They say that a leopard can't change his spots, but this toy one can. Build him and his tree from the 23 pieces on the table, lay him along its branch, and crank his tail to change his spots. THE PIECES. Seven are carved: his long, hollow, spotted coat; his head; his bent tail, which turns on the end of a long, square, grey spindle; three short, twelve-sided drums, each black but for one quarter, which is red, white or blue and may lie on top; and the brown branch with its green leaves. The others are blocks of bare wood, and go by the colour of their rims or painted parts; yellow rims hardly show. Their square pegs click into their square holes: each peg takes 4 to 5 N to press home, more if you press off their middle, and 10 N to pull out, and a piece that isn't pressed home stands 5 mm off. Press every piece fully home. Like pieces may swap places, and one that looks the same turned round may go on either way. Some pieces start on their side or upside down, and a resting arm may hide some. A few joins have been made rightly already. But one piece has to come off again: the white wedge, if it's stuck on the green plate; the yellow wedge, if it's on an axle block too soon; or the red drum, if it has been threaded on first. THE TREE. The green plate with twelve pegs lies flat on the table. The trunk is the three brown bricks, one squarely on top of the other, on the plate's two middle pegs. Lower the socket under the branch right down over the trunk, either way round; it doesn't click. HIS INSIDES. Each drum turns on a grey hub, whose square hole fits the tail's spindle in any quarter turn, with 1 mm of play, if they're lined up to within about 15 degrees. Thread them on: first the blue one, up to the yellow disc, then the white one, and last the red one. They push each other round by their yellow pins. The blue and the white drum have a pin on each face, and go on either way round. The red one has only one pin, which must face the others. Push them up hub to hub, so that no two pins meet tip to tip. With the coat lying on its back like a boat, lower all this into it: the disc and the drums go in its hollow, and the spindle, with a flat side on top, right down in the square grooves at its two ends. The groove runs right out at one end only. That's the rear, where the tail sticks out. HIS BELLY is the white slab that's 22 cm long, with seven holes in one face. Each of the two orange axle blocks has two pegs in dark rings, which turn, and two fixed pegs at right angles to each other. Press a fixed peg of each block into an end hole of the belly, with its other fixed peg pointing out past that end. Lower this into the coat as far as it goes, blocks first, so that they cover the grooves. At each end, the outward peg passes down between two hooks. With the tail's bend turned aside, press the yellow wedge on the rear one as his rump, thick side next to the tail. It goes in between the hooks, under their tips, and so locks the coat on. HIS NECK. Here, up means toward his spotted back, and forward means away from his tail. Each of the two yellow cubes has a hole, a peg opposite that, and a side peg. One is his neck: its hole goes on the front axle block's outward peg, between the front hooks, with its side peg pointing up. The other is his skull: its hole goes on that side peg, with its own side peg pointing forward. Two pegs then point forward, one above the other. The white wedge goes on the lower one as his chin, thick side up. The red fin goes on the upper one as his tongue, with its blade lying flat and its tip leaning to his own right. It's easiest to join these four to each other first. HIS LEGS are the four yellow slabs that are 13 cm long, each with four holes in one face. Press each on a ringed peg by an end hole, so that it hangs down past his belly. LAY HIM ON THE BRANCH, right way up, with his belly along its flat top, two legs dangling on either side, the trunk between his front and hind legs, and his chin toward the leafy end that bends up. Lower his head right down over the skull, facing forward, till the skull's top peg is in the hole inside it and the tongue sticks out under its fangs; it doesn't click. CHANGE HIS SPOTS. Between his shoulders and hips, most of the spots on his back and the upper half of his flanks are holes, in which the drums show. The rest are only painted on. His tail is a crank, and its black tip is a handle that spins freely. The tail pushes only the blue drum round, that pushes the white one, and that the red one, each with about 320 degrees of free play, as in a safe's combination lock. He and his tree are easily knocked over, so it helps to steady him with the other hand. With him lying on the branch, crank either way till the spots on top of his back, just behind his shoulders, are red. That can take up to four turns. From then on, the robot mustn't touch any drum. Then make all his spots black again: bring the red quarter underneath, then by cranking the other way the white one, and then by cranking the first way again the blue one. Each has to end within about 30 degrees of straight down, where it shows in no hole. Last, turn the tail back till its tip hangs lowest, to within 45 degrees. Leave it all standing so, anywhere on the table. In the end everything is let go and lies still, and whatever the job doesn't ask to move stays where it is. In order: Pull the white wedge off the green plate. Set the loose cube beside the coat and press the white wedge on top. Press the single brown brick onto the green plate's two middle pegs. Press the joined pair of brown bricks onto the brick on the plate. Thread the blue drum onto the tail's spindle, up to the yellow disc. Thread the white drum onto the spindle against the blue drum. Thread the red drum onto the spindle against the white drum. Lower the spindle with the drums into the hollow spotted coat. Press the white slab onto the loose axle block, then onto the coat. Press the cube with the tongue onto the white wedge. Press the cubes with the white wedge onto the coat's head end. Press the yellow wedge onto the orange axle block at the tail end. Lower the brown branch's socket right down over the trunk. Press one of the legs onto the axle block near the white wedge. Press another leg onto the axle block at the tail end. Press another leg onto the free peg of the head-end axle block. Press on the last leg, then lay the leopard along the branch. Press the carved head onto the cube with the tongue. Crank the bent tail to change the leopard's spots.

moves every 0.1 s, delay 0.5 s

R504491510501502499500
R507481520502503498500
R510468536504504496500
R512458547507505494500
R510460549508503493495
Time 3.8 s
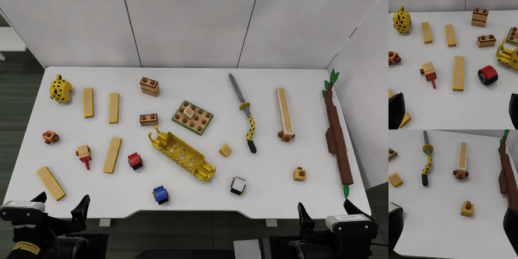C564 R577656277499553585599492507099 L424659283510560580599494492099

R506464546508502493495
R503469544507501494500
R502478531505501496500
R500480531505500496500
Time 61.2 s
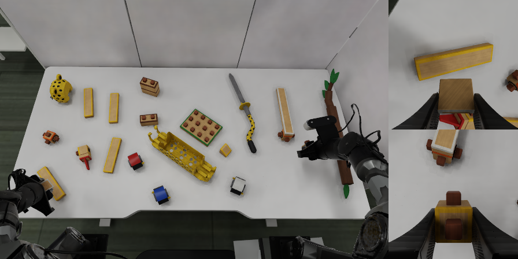C564 R592690326495594535597497523031 L391695296488587547440456567031

R475491515501492500490
R470492515500491500490
R464491518500489500490
R473492513500492500490
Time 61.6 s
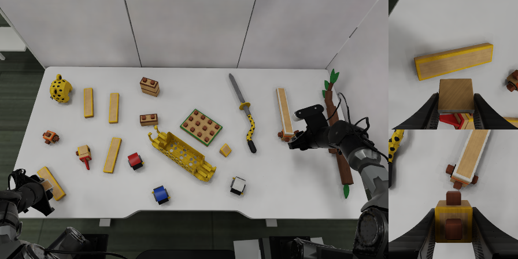C564 R584687333491593536594496534031 L391695296488587547440456567031

R472493511500492500490
R468494511500491500490
R462493513501490500490
R471494509501492500490
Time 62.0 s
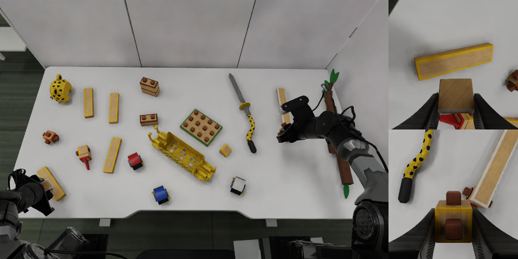C564 R576685338487593536591496542031 L391695296488587547440456567031

R471493507500492499490
R467493507500491499490
R460493507500490500490
R470494505500493500490
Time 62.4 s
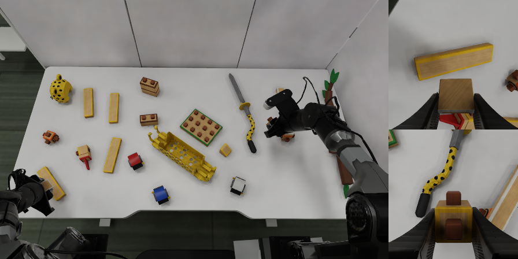C564 R563684343483593534585497553031 L391695296488587547440456567031

R470494503500493500490
R466494502500492500490
R461494502501491500490
R470494501501493500490
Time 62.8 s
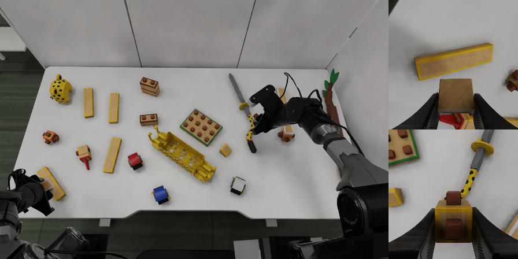C564 R552683345479592532579496561031 L391695296488587547440456567031

R470494500501493500490
R466494498500492500490
R461494498500491500490
R470495497500493499490
